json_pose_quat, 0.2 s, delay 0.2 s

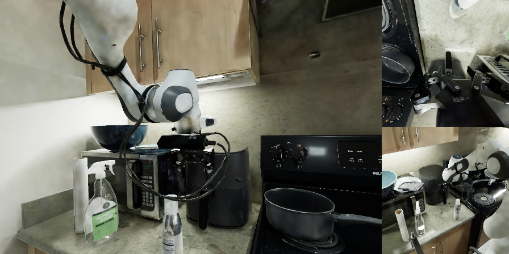R 582 -68 220, 30 0 -96, -3 100 0, 80. Camera 6 -292 391, 93 38 0, 38 -92 -3
{"arm": {"position": [0.582, -0.068, 0.220], "rotation": [0.149, -0.015, 0.989, 0.000], "gripper": 0.080}}

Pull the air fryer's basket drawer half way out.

{"arm": {"position": [0.628, -0.075, 0.205], "rotation": [0.129, 0.034, 0.991, -0.007], "gripper": 0.079}}
